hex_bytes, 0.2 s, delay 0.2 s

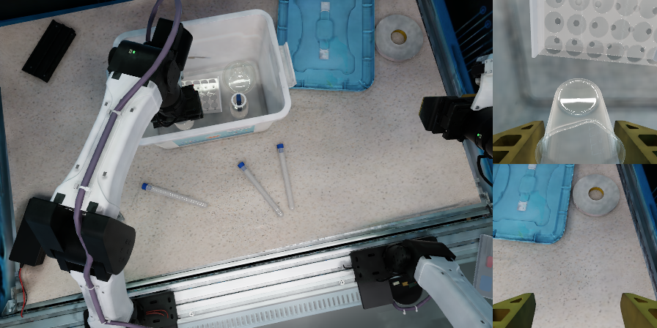R 357 530 193, -4 75 66, 100 0 6, 56. L -139 662 206, 1 100 1, 98 -1 22, 46. Camera 761, 0 99 15, 100 0 0

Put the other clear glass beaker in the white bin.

8008008008008008006447F37FC84B800800800957
